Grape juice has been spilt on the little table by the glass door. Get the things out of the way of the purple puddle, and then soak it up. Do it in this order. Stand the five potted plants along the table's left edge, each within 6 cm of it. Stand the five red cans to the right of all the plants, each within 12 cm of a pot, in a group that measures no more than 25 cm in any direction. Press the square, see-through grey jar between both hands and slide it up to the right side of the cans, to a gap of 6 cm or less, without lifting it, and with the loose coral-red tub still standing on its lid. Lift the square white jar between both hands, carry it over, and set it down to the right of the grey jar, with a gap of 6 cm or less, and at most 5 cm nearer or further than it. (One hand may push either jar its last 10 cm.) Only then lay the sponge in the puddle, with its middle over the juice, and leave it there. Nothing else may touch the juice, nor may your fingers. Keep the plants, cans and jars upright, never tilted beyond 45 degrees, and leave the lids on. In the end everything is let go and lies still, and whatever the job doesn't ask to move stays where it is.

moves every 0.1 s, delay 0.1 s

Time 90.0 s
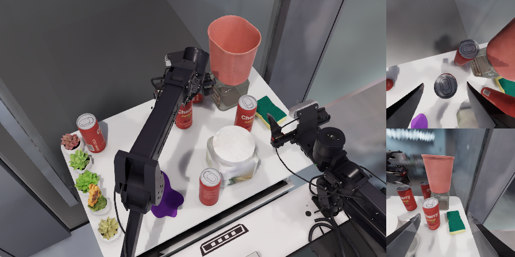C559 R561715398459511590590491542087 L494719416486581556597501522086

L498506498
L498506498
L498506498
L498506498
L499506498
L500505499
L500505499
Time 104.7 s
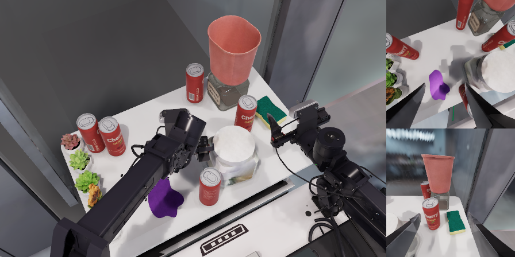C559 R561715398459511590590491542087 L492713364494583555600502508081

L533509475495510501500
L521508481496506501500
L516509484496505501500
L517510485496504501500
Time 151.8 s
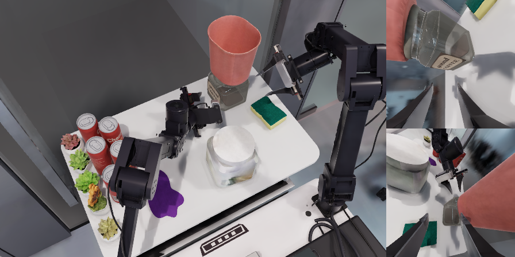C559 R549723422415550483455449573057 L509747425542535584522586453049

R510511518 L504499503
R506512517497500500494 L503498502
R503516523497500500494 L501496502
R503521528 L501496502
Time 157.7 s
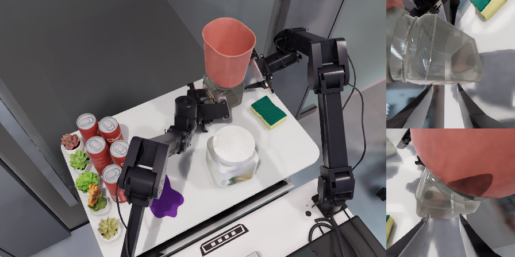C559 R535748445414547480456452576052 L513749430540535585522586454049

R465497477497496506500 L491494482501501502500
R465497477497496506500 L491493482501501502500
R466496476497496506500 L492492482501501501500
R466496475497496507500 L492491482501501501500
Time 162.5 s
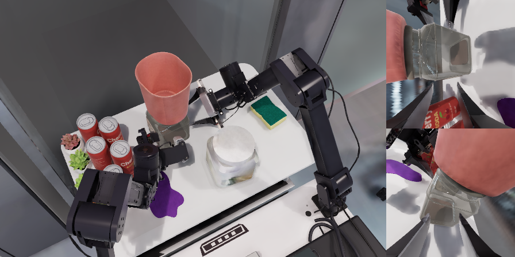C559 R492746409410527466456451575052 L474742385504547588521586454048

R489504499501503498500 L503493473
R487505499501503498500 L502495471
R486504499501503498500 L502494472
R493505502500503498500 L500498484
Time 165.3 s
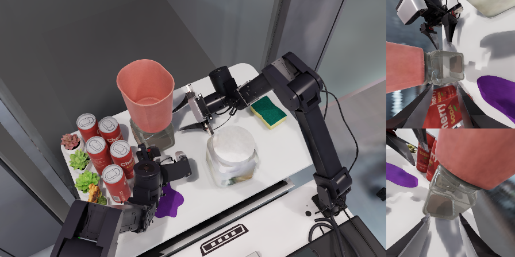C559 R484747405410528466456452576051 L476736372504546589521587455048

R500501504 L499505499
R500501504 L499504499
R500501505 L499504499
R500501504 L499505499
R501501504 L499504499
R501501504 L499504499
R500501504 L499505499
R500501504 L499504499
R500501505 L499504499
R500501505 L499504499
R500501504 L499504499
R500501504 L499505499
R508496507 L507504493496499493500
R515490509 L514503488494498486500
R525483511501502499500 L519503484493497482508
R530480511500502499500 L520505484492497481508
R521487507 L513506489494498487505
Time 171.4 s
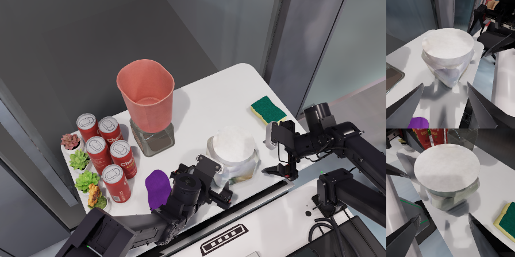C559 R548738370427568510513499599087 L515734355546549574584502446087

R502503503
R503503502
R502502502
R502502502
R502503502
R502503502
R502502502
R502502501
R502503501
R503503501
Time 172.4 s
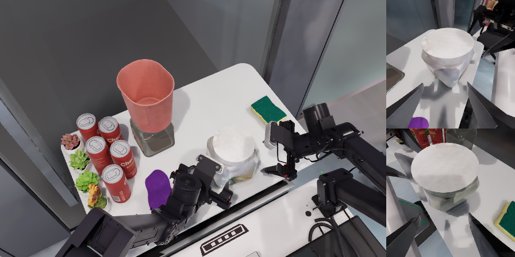C559 R547738370427568511514499599087 L515734355546550574584502446087

R503503502
R502503502
R502502501
R502502502
R502502501
R502502501
R503502502
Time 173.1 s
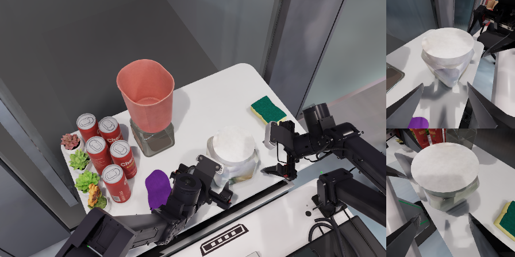C559 R547738370427568511514499599087 L515734355546550574584502446087

R503503502
R502503501
R502502501
R502502501
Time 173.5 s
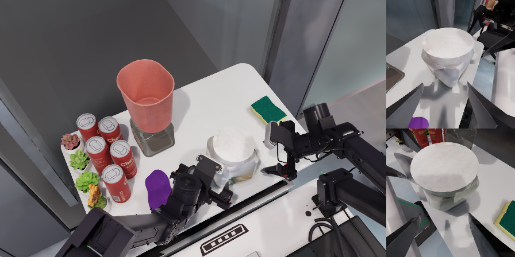C559 R547738370427568511514499599087 L515734355546550574584502446087

R502502501
R502502501
R502503501
R497507501 L503503505
R493511502 L507506510
R488515504500503498500 L510508515501501500500
R485516506500505498500 L512507518501502499500
R483513505501505498500 L515506517
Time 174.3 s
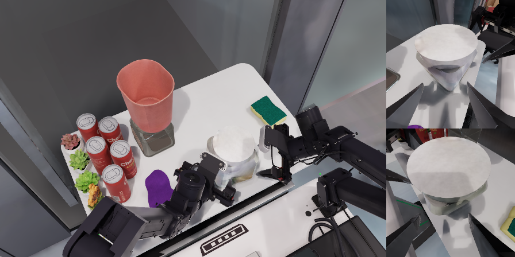C559 R544742369428569509513500599087 L518737359546551572584501445087

R483510505501505499500 L516504516
R490506505501504499500 L511501509
R493501504501501502500 L510496504503502497500
R493498499501498504500 L512494501504504496500
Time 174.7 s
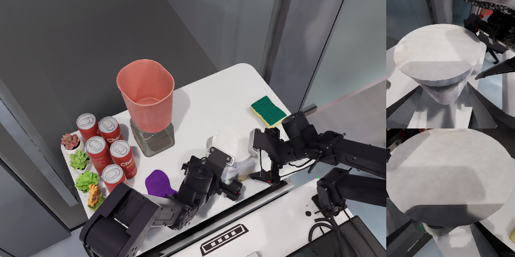C559 R539746370429569511516500599087 L522740363547551572583501444087

R492497498500497504500 L514493500504506495500
R491496495499495505500 L517491498503508494500
R489495493499493506500 L520490496503509494500
R488494491499492507500 L523489494503511493500
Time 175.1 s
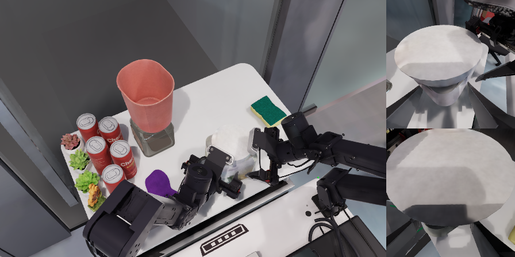C559 R538746371428569513517499598087 L522740365547549574584502446088

R487493489499491508500 L527488493504512492500
R488492488498491508500 L528488492503513492500
R488492489498491507495 L527488491502513493495
R489492489497491507495 L526488490502514493495
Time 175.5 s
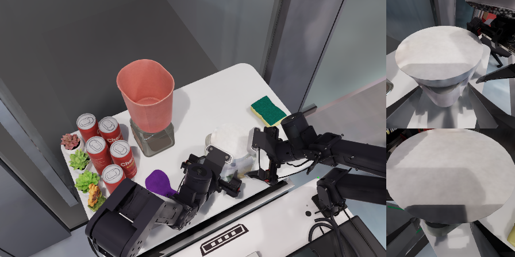C559 R538746371428568514518498598088 L522740366546547575585503447088

R489492490497491507495 L526488491502514493495
R490492490497491507495 L525488491502514493508
R490492489497491507495 L526488491502513493500
R489492488497491506495 L526488490502513493500
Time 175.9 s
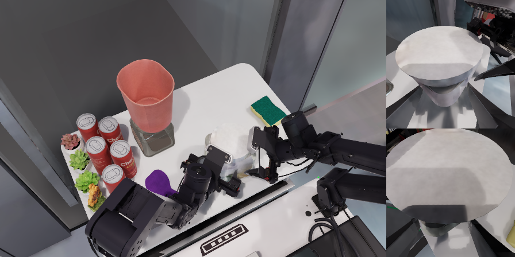C559 R538746372428567514518498598082 L522740366546547575585502447088

R489493487497491506495 L526488490502513493500
R490493487497491506495 L526488490502513493500
R490493486497491506495 L526488490502513493500
R489493486497491506495 L526488490502513493500
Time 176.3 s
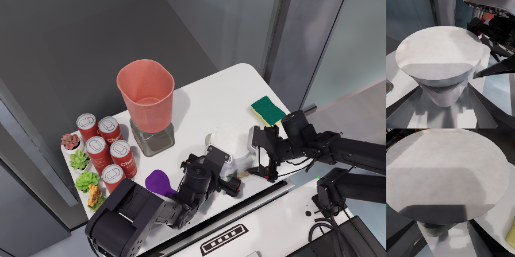C559 R538746373428568515518498598077 L522740366546547575584502447088

R489493485496491506495 L526488490502513493500
R489493485496490507495 L526488490502513493500
R489493485496490507495 L526488490502513493500
R489492485496490507495 L526488491502513493500
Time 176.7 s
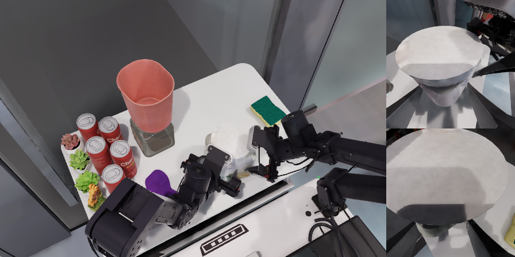C559 R538746373428568515519497598074 L522740366546547575584502446088

R489492485496490507495 L526488490502513493500
R489493484496490507508 L526488490502513493500
R487488485497490508500 L527483492503513492500
R485483487498490509500 L528479493504513492500
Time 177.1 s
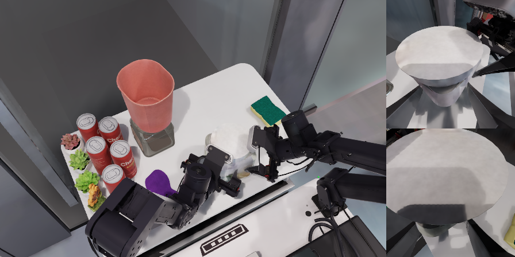C559 R538746373428568515518497598074 L522740366546547575584502446088

R483480489499489510500 L529471495505513491500
R480476492501488512500 L529463497507512490500
R479472492502488512500 L528458496507512490500
R480468491502488512500 L528453496508512490500
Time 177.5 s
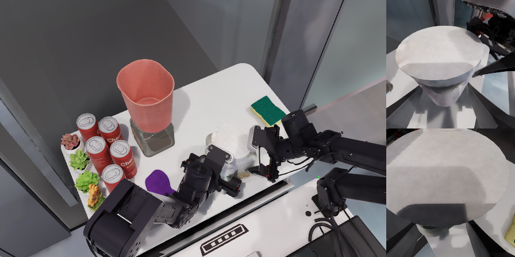C559 R538746373429569515518498598073 L522739366547548574584502446088

R480463491502489512500 L528451496507512491500
R481461491501489512500 L528452496507512491500
R481461493501488511500 L527452497507511491500
R482461494501487511500 L527452498507511491500
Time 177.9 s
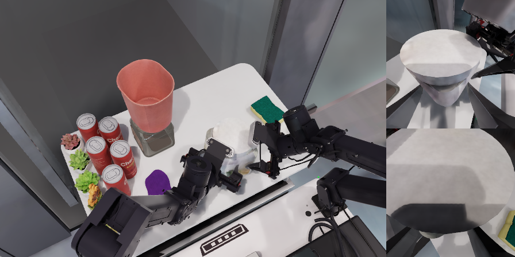C559 R538740373428568515519498598073 L522732366547548574584502446088

R481460497501486512500 L527453500507510491500
R480460498501486512500 L525456502506509491500
R480467496502486512500 L524465499505509492500
R480473492502486513500 L524473495505510492500
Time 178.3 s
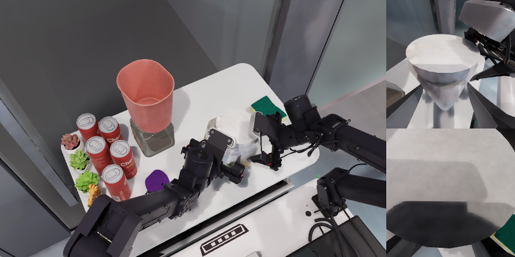C559 R538734376429570514517499598073 L523723369547546576585502447088

R480477490501487513500 L524478493505511493500
R480476490501488513500 L524478494505511493500
R480476490501488513500 L524477494505511492500
R480476490501488514500 L524477494505511492500
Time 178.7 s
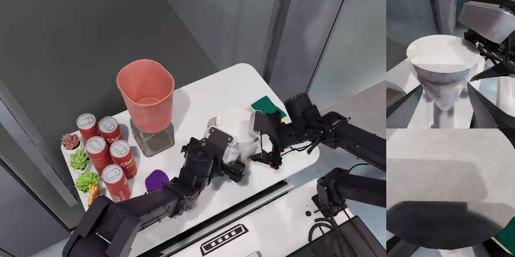C559 R538734376430570513516499599073 L523723369547546576585502447088

R479476491502488514500 L524477494506511492500
R479476491502488514500 L524477494506511492500
R477471505501484513500 L522473508506507492500
R475467519501481513500 L521469521505503492500
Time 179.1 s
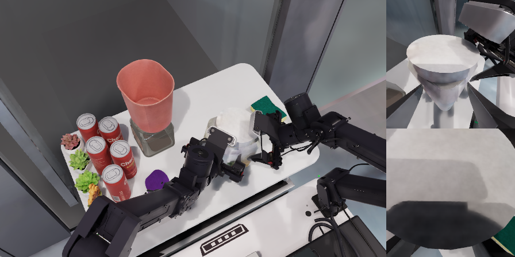C559 R538734376430570511516500599073 L523722369546546576585501447088

R476468514503482514500 L520471517505504492500
R475473514502481515500 L519479518505503493500
R474479518499480515500 L519485524504502493500
R474478517500481516500 L518485523504502493500
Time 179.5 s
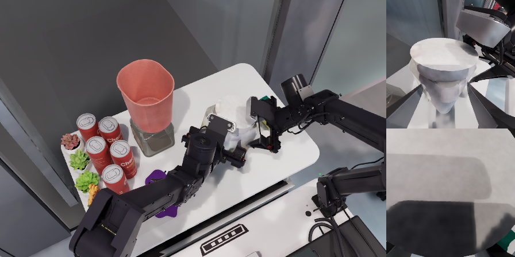C559 R537732386431572505508501600073 L522720379541544580589501454088

R472476517501480517500 L518484524504501493500
R472477520499480516500 L518485528504500493500
R472478515498481517500 L518486525504501494500
R472482511498482517500 L518493523504501494500
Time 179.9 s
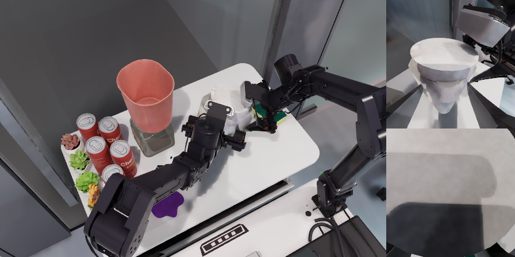C559 R535732399431573498498501600073 L521720390532544584593500464088

R471487512497482517500 L518500526504501494500
R472486505496484518500 L519498520504503494500
R473494493496487519500 L519506510505505494500
R474505486495489519500 L520513505506506494500
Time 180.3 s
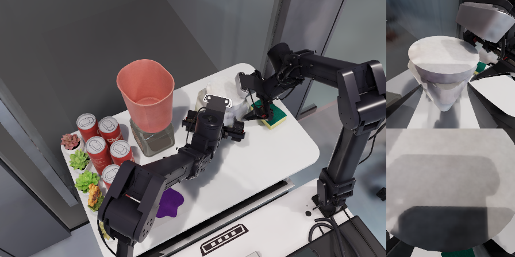C559 R534736409433574492489500599073 L520726398526545586596500471088

R474501484495490519500 L521506503506507494500
R475495481494490519500 L520497501506507494500
R475492482495491518500 L520487502507507494500
R475493482495491518500 L521484503507508493500
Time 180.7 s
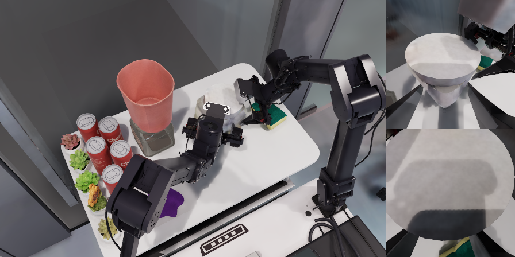C559 R534744410432573492488500599073 L520736399524546586596501473088

R478494481494492515500 L523484501507509493500
R483496479493493512500 L523490498505510494500
R486498478492494509500 L523495496503510495500
R488499478491494508500 L523497495502510496500
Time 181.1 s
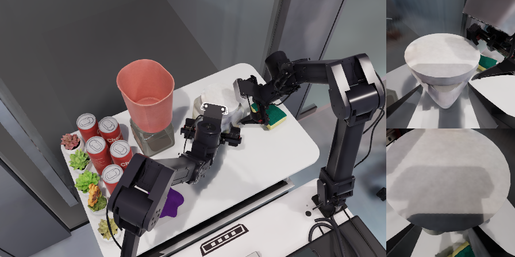C559 R532744411428569493487496599073 L518736400522545587597501475088

R490500479492494506500 L521500494501509497500
R491501480492495505500 L520501493501509497500
R493503481492496504500 L519502493500509498500
R495504483492497503500 L519500494500509498500
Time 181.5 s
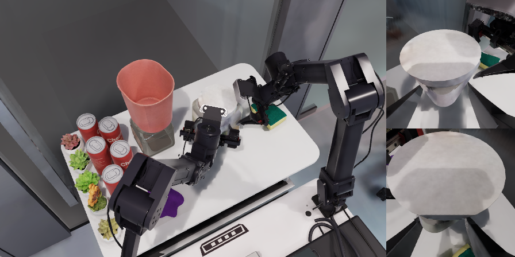C559 R531745411427568492486496599073 L518739399520546587597501476088

R495505483493497502500 L518501493500509498500
R496506484493497501500 L516503493499508498500
R497506485493497500500 L515505492498508498500
R497506485493497501500 L516504492498508498500
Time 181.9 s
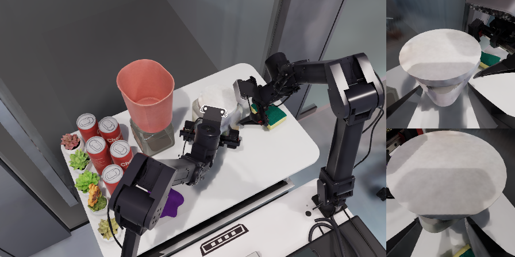C559 R531745411427568492486497599073 L518739399520546587597502476087

R497505485493497501500 L516504493498508498500
R497504485494497501500 L516504493498507498500
R497504485494497501500 L516504493498507498500
R497504485494497501500 L516504493498507498500
R497503485494497501500 L516504492498507498500
R497503485494497501500 L516504493498507498500
R497504485494497501500 L515504493498507498500
R498502493497499500490 L508502496499503499490
R500500500500500500490 L500500500500500500490
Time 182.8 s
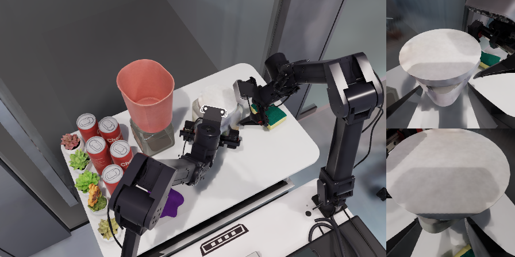C559 R531746411427568492486497599071 L518739399520546587597502476087

R500500498499500500506 L498500496497503501514
R499500496498499500508 L496501491495507501500
R496500496499499500506 L492494480495507501500
R494500497 L485483473
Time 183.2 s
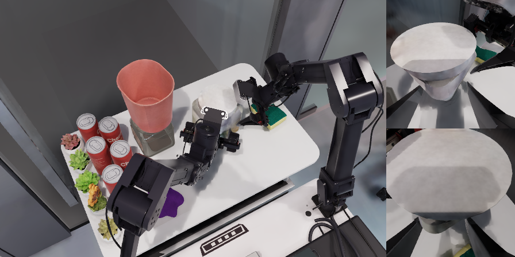C559 R531746411428568492486498599074 L518740396526550582595501469087

R493500498 L486480480502498501500
R492500499 L486480480503497501500
R490500499499499501500 L484481476502497501500
R490500499 L484480480502496501500
